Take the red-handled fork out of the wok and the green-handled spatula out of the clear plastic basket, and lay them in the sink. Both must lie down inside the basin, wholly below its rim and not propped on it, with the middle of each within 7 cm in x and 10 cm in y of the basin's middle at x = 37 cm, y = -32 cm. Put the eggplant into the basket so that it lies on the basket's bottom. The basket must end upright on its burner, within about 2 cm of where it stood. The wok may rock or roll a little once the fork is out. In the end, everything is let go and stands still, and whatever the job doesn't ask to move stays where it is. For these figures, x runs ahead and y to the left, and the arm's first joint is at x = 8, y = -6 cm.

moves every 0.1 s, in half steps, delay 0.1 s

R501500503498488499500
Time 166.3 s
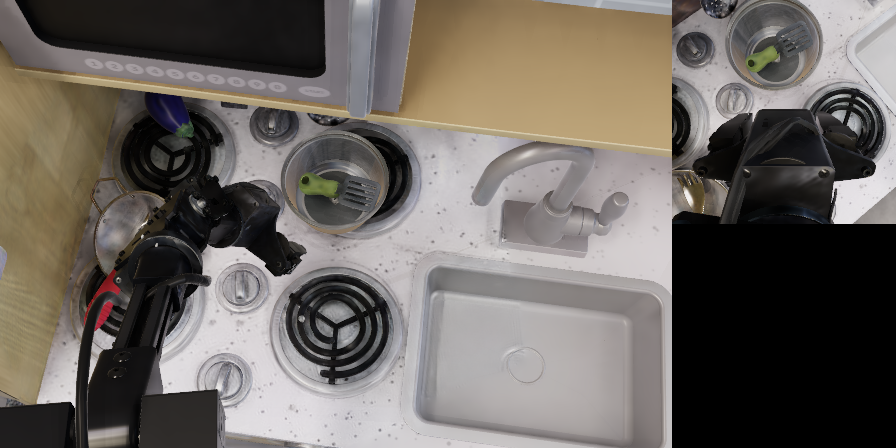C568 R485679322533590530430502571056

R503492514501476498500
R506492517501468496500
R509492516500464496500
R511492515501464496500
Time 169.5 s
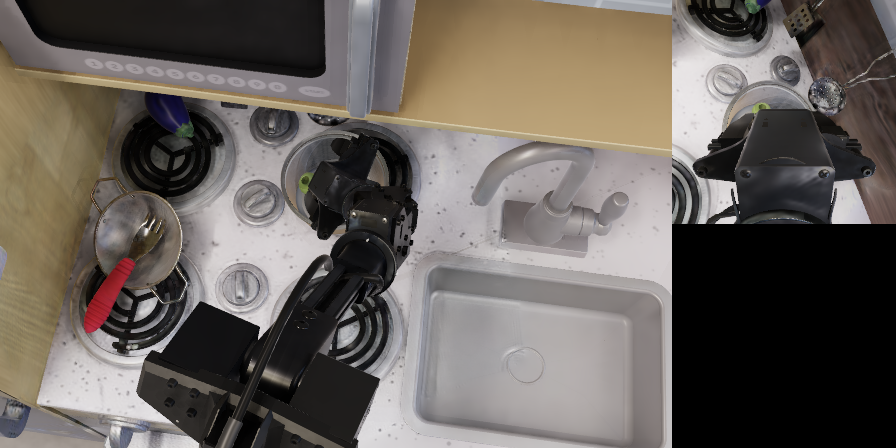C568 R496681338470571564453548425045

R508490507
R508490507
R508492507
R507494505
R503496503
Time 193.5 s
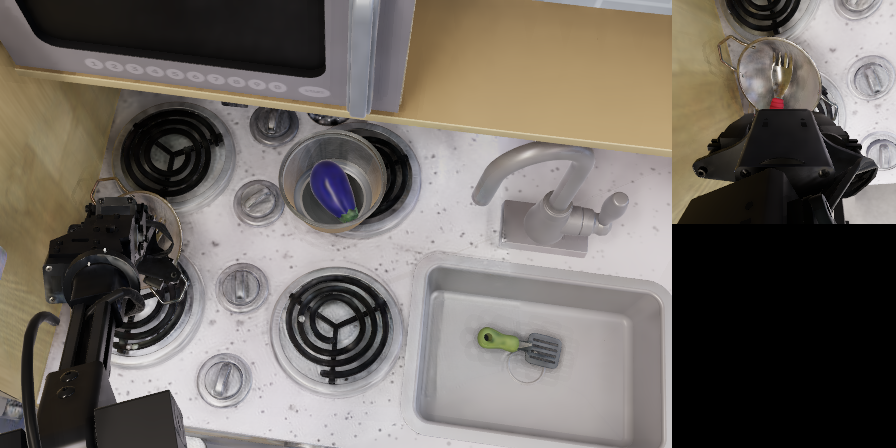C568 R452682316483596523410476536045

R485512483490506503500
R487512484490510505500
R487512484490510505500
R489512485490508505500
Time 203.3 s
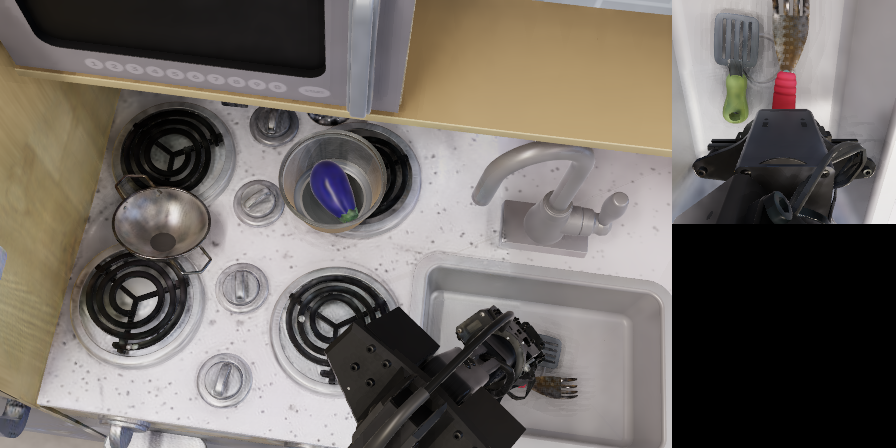C568 R537718295499600506511494599022

R498512499500502500514
R499508502500502500513
R501506503501502498511
R499506502
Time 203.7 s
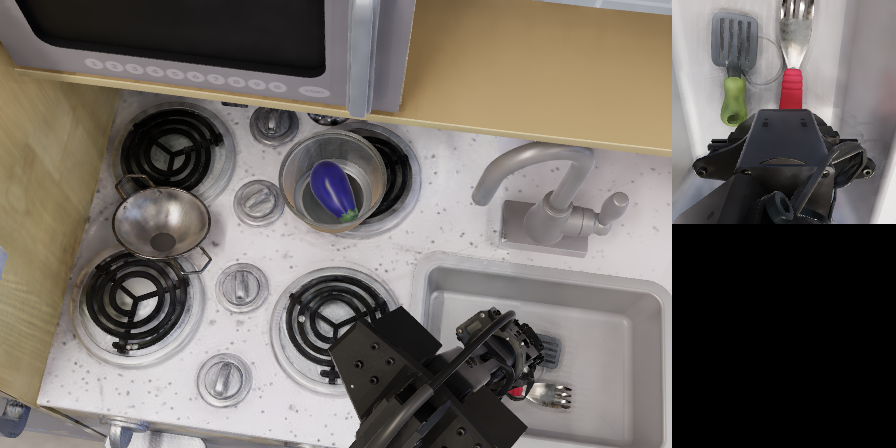C568 R537719295499600506511494599033

R498508499
R498506499
R498506499
hold
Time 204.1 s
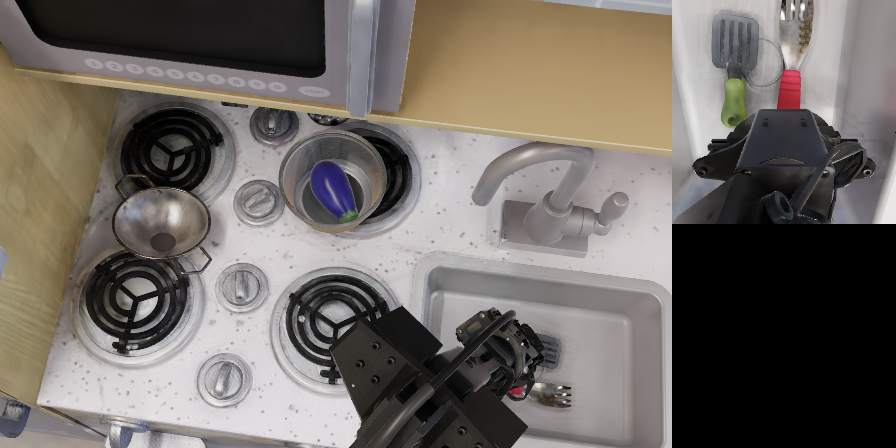C568 R538720295500600506511494599034

hold
hold
hold
R498472499
R497446497
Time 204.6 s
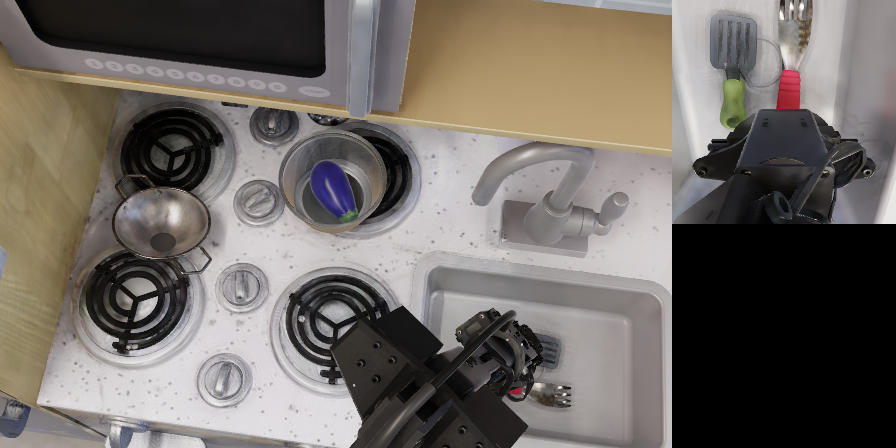C568 R538720296500600506512494599034

R501422503
R502414501
R500412500
R500410500
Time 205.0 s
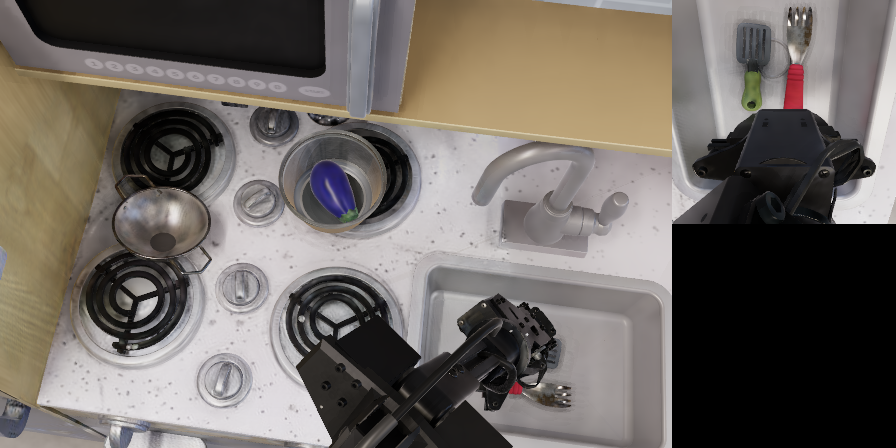C568 R538706296501600508513492599034

R501410496
R500412496
R500446496
R503478497
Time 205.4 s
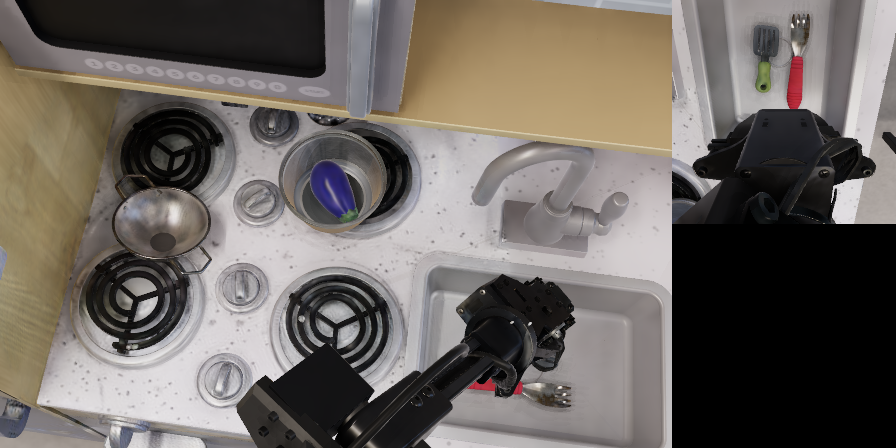C568 R538691297501600508512492599034

R500494496
R500496494
R500496494
R500496496
R500498496
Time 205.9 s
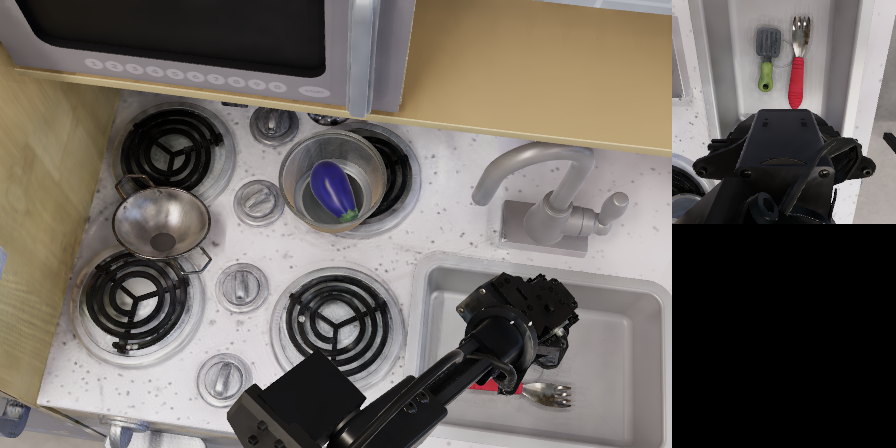C568 R538689297501600508512491599034

hold
hold
hold
hold
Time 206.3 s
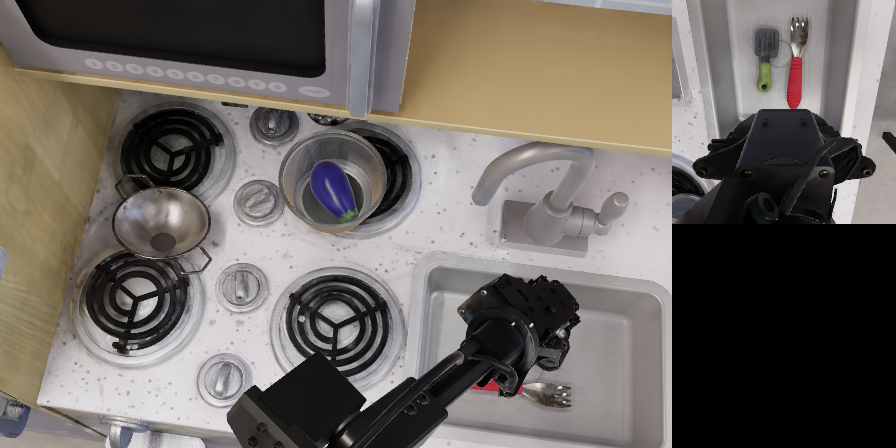C568 R538689296501600508512492599034

hold
hold
hold
hold
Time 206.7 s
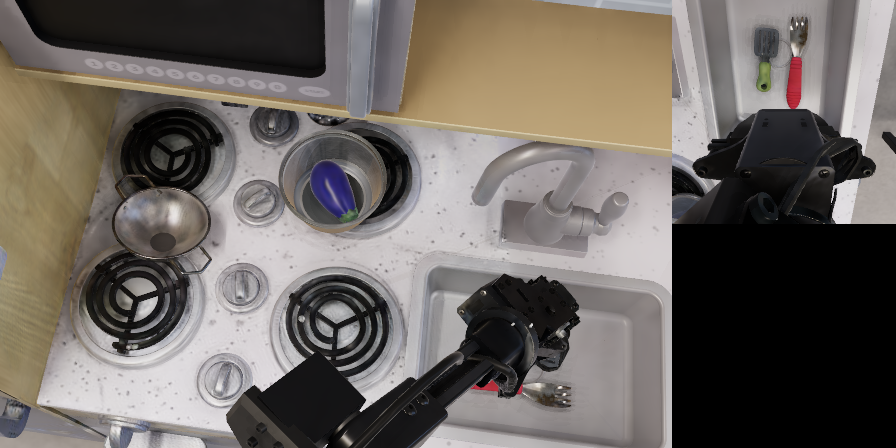C568 R538689296501600508512492599034

hold
hold
hold
hold
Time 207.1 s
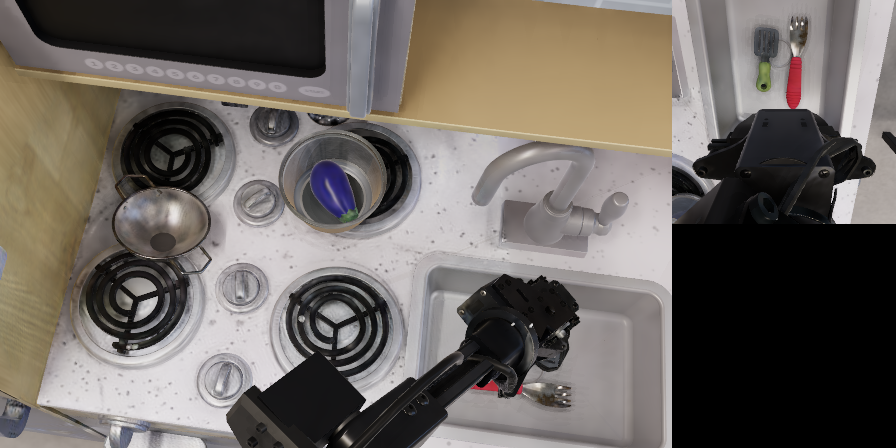C568 R538689296501600508512492599034

done
